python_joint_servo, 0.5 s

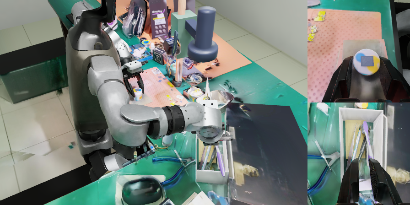R joints -1 -94 6 -10 37 20 50, 246 -261 103, 32 33 -89, 89 -42 17, 13. L joints -5 86 -44 -37 -32 8 -21, 135 89 34, 15 -70 -70, -98 -21 0, 33. Camera -66 -723 731, 23 71 -67, 95 -32 -2
right.servo_j([-0.026, -1.633, 0.104, -0.171, 0.645, 0.344, 0.875])
right.gripper.move(0.013)
left.servo_j([-0.081, 1.506, -0.769, -0.651, -0.566, 0.142, -0.363])
left.gripper.move(0.033)

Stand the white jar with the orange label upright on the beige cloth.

left.servo_j([-0.072, 1.505, -0.770, -0.647, -0.559, 0.140, -0.360])
left.gripper.move(0.054)
